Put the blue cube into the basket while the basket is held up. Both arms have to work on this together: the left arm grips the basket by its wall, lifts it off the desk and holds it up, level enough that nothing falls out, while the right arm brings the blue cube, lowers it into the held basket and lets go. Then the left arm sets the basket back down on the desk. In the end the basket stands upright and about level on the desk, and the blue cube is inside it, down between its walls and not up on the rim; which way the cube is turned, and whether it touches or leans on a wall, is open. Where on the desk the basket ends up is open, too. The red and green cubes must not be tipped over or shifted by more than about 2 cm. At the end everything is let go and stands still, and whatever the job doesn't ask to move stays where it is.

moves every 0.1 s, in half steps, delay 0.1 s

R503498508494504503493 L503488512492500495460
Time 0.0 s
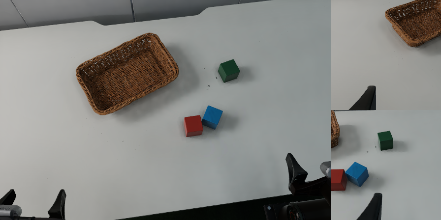C568 R573667289483549585598504517098 L431663269507549587600494495099

R504496517489508507493 L504474523487498491460
R505496529481514512500 L505460547477498485475
R508492539476518514500 L507450563474496481495
R508490539481516512500 L507456561478496481500
R505492543481516510500 L507464569480496484500
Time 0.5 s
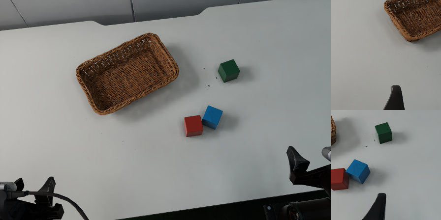C568 R573667293485558580599513509092 L431658276509560579599487498059

R501494548481516510500 L506472577478494483500
R499496548481514510500 L503476581478494483500
R494500554481514510500 L505484585480496484500
R488504557479516510500 L507492587478498483500
R488506559479516508500 L504498589478496483500
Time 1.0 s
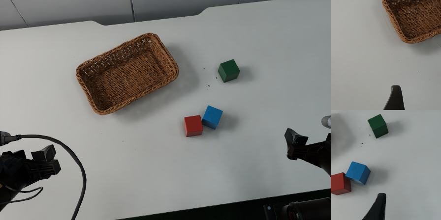C568 R572667301487569571598521497092 L432654291513572568597477506059

R481512564479518506500 L504506591480494484500
R477518568477518504500 L504514591480492484500
R470522569477516504500 L502518591479492486500
R462528568480514502500 L502526589481490486500
R457534566480512500500 L503532587481490486500
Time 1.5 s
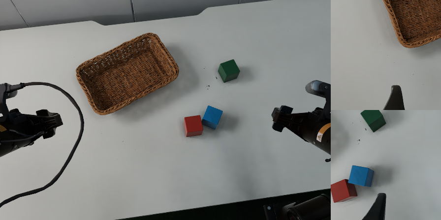C568 R567671313491581558595524482092 L431658308517582555594470514059

R453538563482512500500 L505534585483492486500
R450542557484512498500 L505540583483492486500
R446546552486510496500 L505546579483492486500
R446550548487508495500 L504548577483492488500
R445552542489508495500 L504552573483490488500
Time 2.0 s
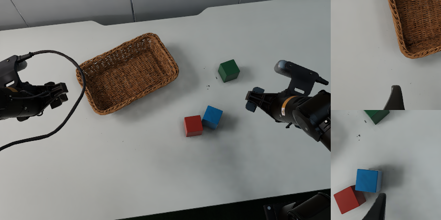C568 R557681323496589546594519471092 L431667324521588543591466524059

R444554538489506493500 L502558571483490488500
R442556534489506493500 L505560567485490488500
R443558528491506493500 L503564563485490488500
R441560524493504493500 L503566561485490490500
R444562520493504491500 L504568557485490490500
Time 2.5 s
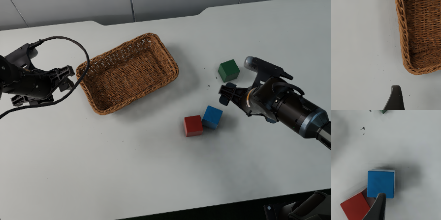C568 R545692329502593537593512465092 L431681336525591533587464534059

R444562514493502491500 L504570553487490491500
R449558509495502491500 L503566545487492491500
R457550505497500494500 L504558539489492493500
R465542506499500494500 L504546533491492493500
R475530507 L503530525494494495500
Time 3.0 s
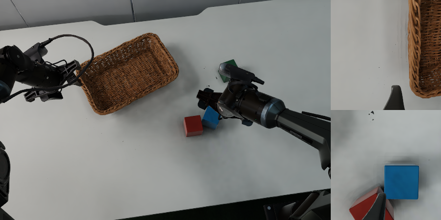C568 R535704330507594532592506462092 L431695344527593524584465541059

R479526506500500496500 L504524521496496496500
R481522504 L504522517496496496500
R484520502498500496500 L504522517496496496500
R486518502 L504520515498496496500
R488518503 L504516515498496496500
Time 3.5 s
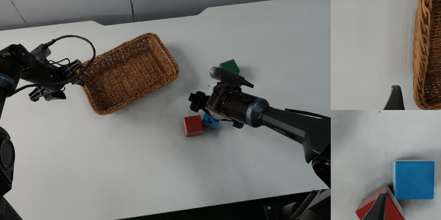C568 R531709330509595531592504462092 L431701347528594520583466544059

R490518501500498496500 L504516515498496496500
R490518501 L504516515498496496500
R490514503 L503514512
R494510503 L503508510
R498506504 L503502508
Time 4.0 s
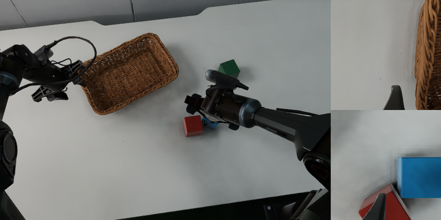C568 R529712330510595531592503461092 L431704348529594519582465546059

R500504504 L501500508
R500504504 L501498508
R500504504 L501500506
R500504504 L502500504
hold
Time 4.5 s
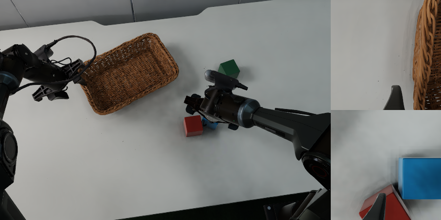C568 R529712330510595531592502462092 L431704349530593520581464546059

hold
hold
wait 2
R499518508498500498500 L505520507
R500534516 L510538515
R503556525 L520562520
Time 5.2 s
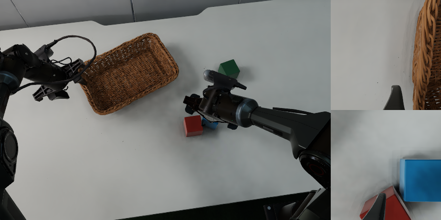C568 R529714331511594531593501463092 L431705350530593520581464547059

R507568529500502500500 L526574523
R508550523 L525554515
R510546517 L523546513
R512544515 L521544510
R515542512 L519540508
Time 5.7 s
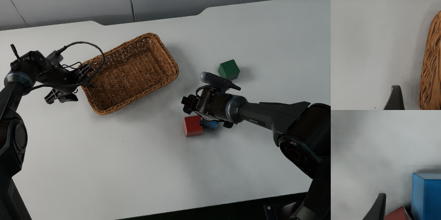C568 R528725335511594531593502463092 L434718353529593520580464549059

R513536507 L517534506
R512522501498502500460 L512518501500504500460
R510512499498502500460 L508508501500504500460
R512506497498502498460 L506502501500504500460
R510504497498502498460 L506500501502504500475
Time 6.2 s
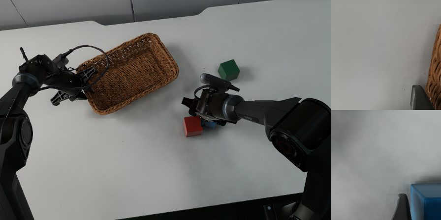C568 R529729337510594531593502463054 L436723354530593520580464549019

R511504495498502498460 L504502496500504502487
R511504495498502498460 L503502494500504502487
R511504495498502498460 L503502494500502500487
R508478497 L503484492
R506454497 L503466492
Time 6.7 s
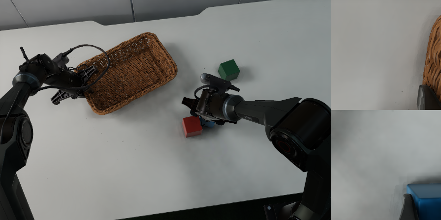C568 R529729337510594531593502463049 L436723355530593521580464548014

R496414502500492500490 L504436486
R481380508504484502490 L504408482
R462362516506470503490 L506400466
R452360517506460503490 L509402453
R450380513506458503490 L510428443
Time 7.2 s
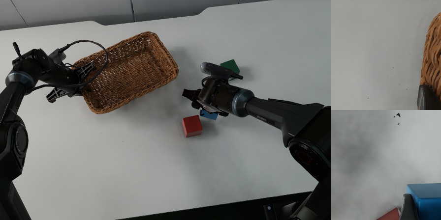C568 R528713339509594533596501471049 L437711351529594520581465547013

R455400507504464502490 L510452443
R463420504504472502490 L509468451
R470432503502478502490 L508476461
R476448501502484504490 L506476481
R478452500502486504490 L503478488
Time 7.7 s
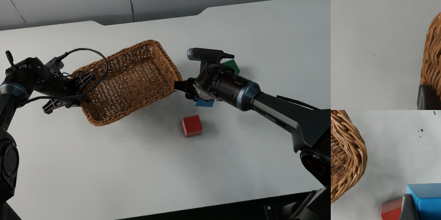C568 R522698340502593536600501492049 L439705339530594517581466547013

R480456500504488504490 L503480492506498501490
R480456500504488504490 L505482490
R480458500504490504490 L505482492
R480458500503490506490 L503482494
R480460498503490506490 L501482494506498499490
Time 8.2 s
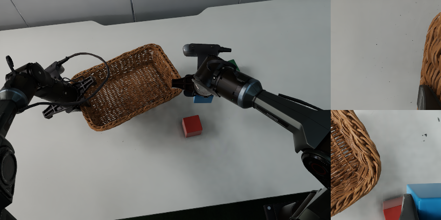C568 R520694341500593536600500498049 L440705336529594517582466547013

R480460498503490506490 L503482494506498499490
R482462498501492506490 L502484498506498499490
R484468498501496506490 L502484502506498499490
R488472497502496504490 L503482506506498499490
R490476497 L503482508506498499490
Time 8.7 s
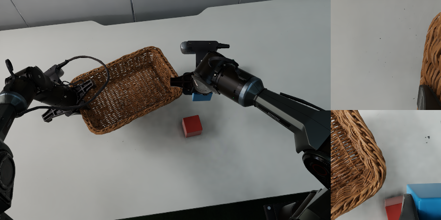C568 R519691341499593536600501502049 L440705334529594517581467548013

R490478497504498504490 L503482508506498499490
R488478499503498506490 L501482508506498499490
R488478499503498506490 L501484508
R490480499 L501490506
R492486499 L500496504
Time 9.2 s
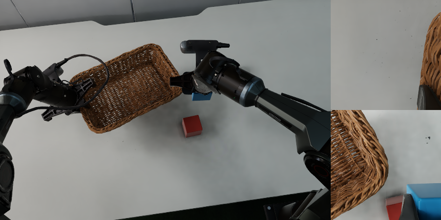C568 R518690341497593537600502503049 L440703334529594519581465547013

R496492498
hold
hold
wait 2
R477500508500492500490
R454498517502484500490
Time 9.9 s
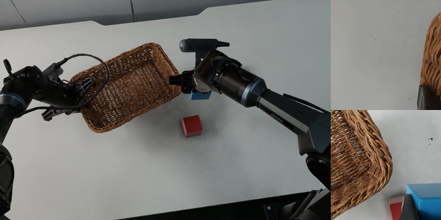C568 R517688341496593537600503504049 L440703334529594519581465547013

R431498525502476498490
R421504528502472498490
R421508526500470496490
R419508525500470496490
R419508527502470496490
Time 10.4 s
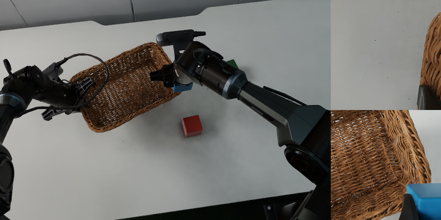C568 R503686345489592539598504520049 L440703334529594520581465547013

R421508526502470498490
R421520526502470498490
R421530526502468498490
R425538526502470498490
R433556521500474498490
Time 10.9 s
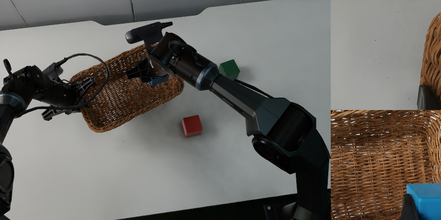C568 R487687351480591538591503541049 L440703334529594520581465547013

R442570518500476498490
R458564514500482498490
R469564511502490500490
R475564509
R483556508
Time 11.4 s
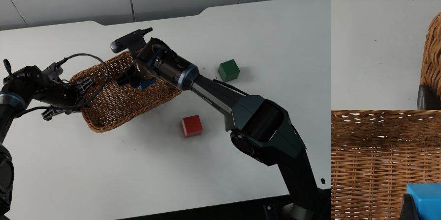C568 R479699353477591534585501552049 L440703334529594520581465547013

R489554507
R495538506502500500521
R499522506502500500521
R499514506502500500517
R502514504
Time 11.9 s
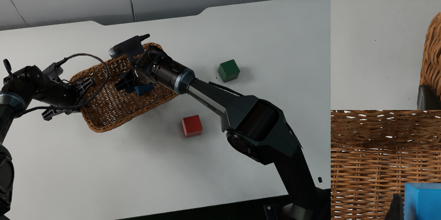C568 R477705353476591534585502553068 L440703334529594520581465547013

R502512504
R502514504
R504512504
R504490502
R502470502
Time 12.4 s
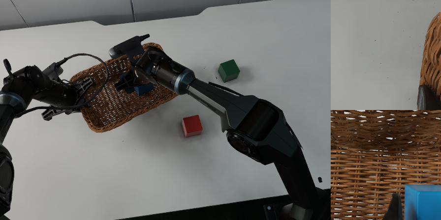C568 R477705353475590535584502553069 L440703334529594520581465547013

R506440499
R509418493
R511426491
R516418480
R521416470502498504500
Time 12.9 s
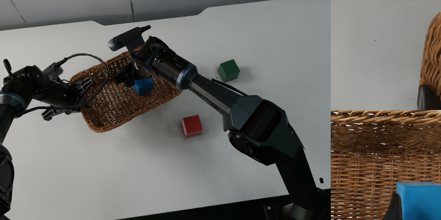C568 R479695354477590536585501552069 L440703334529594520581465547013

R521428470
R526430463502498504500 L502518500
R535436456502498504500 L500536500
R533446457 L500542498
R519462474 L501564494
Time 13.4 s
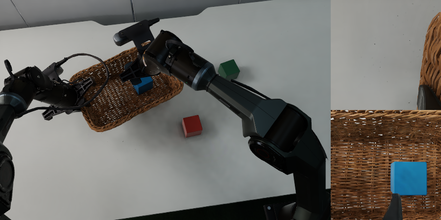C568 R484682348475589538585502553069 L440704335529593521581464547013

R507478489 L503582492
R503492492 L503568492
R503496492 L501564492
R501494494 L501560494
R501492494 L501552494
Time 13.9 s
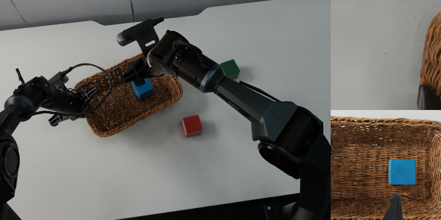C568 R485679346474589538585502553069 L440716335529593521581464547013

R501492494 L501546492
R501494494 L501530490496502500535
R500496496 L500526486496502500535
L498522484494502501526
L500522480492504501506
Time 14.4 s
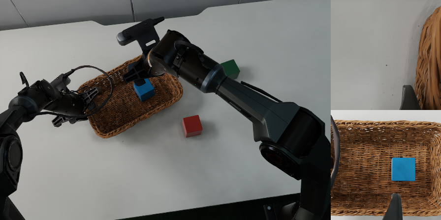C568 R486678346474589538585502553069 L440720337530592524580462547043

L500522478492504501500
L498522478492504501500
L498518480492504501500
L492494481494504501500
L488470485
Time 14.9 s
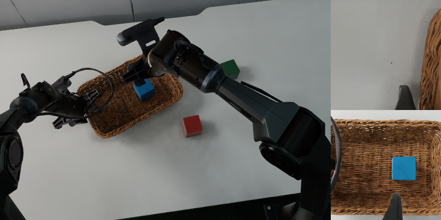C568 R486678346474589538585503553069 L440722335530593521580464547046

L480442484
L477426485
L477426487
L485446494
L488454497
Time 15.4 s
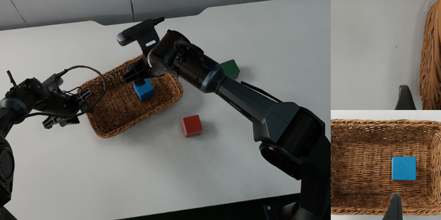C568 R486678346474589538585503553069 L437713332530594519581465546046

L490458499
L488456499
L490458501
L490464501
L492468501
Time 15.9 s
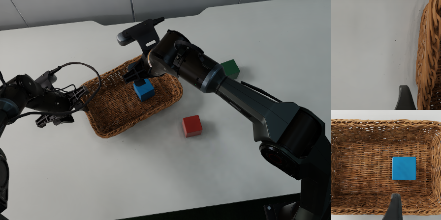C568 R486678346474589538585503553069 L435707331530594519581465546046

L492468501
L494468501
L494468501
L496474504
L496480504
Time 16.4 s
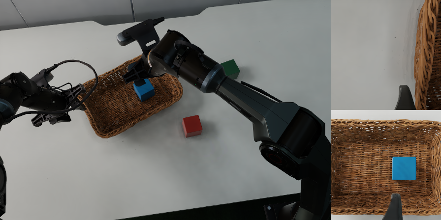C568 R486678346474589538585503553069 L434703330530594519581465546046

L498484504
L498484504
L498486504
L498486504
L498488504
L500492504
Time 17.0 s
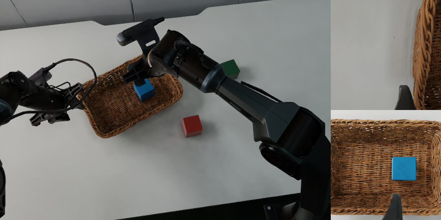C568 R486678346474589538585503553069 L433702330530593519581465546046

L500496502
hold
hold
hold
hold
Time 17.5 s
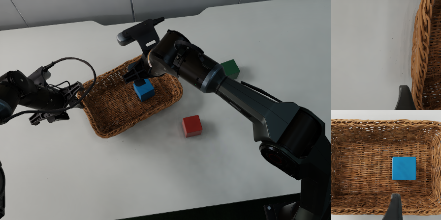C568 R486678346474589538585503553069 L433701331530593520581464546046

hold
hold
hold
hold
hold
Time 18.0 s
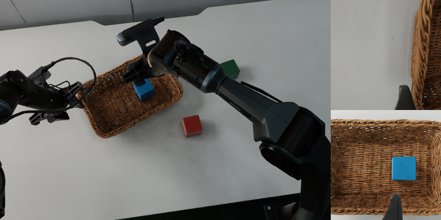C568 R486678346474589538585503553069 L433701331530593520581464546046

hold
hold
hold
hold
hold
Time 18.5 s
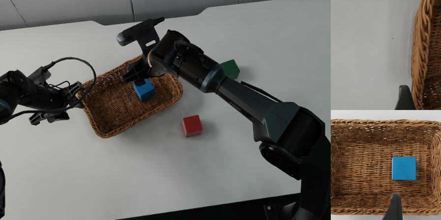C568 R486678346474589538585503553069 L433701331530593520581464546046

done
